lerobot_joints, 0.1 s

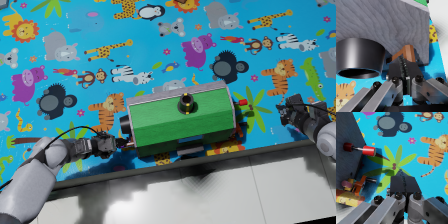R joints -62 14 2 107 78 -25 13, 495 -358 447, 63 13 -77, 21 -98 0, 0. L joints 16 -38 49 -71 -23 -17 40, 492 167 348, 21 -70 -69, -96 -3 -26, 0. Camera 105 84 1605, 35 -6 -93, -17 -99 0
{"right_j1.pos": -61.8, "right_j2.pos": 14.1, "right_j3.pos": 2.0, "right_j4.pos": 106.5, "right_j5.pos": 77.9, "right_j6.pos": -24.8, "right_j7.pos": 12.8, "right_grip.pos": 0, "left_j1.pos": 16.3, "left_j2.pos": -37.7, "left_j3.pos": 48.6, "left_j4.pos": -71.0, "left_j5.pos": -23.1, "left_j6.pos": -17.3, "left_j7.pos": 40.3, "left_grip.pos": 0}

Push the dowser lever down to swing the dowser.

{"right_j1.pos": -61.8, "right_j2.pos": 14.1, "right_j3.pos": 2.0, "right_j4.pos": 106.6, "right_j5.pos": 77.9, "right_j6.pos": -24.8, "right_j7.pos": 12.8, "right_grip.pos": 0, "left_j1.pos": 16.9, "left_j2.pos": -37.6, "left_j3.pos": 48.8, "left_j4.pos": -71.1, "left_j5.pos": -22.9, "left_j6.pos": -17.6, "left_j7.pos": 39.7, "left_grip.pos": 0}
